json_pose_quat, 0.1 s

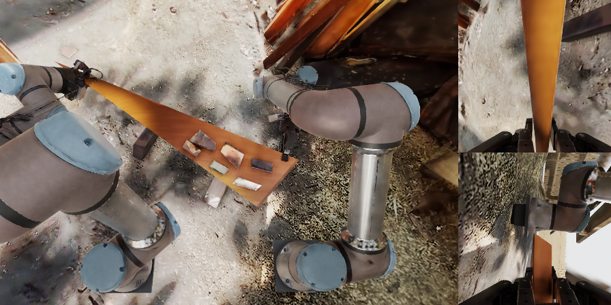R 357 -243 173, -97 25 -6, -8 -9 99, 25. L 603 447 274, 58 -19 -79, -67 45 -60, 25. Camera 17 -4 1076, 37 -4 -93, 0 -100 5
{"right": {"position": [0.357, -0.243, 0.173], "rotation": [0.391, 0.476, -0.551, -0.563], "gripper": 0.025}, "left": {"position": [0.603, 0.447, 0.274], "rotation": [0.219, -0.468, 0.822, -0.238], "gripper": 0.025}}

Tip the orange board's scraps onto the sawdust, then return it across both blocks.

{"right": {"position": [0.366, -0.263, 0.179], "rotation": [0.390, 0.487, -0.546, -0.560], "gripper": 0.000}, "left": {"position": [0.593, 0.431, 0.293], "rotation": [0.234, -0.474, 0.816, -0.232], "gripper": 0.000}}
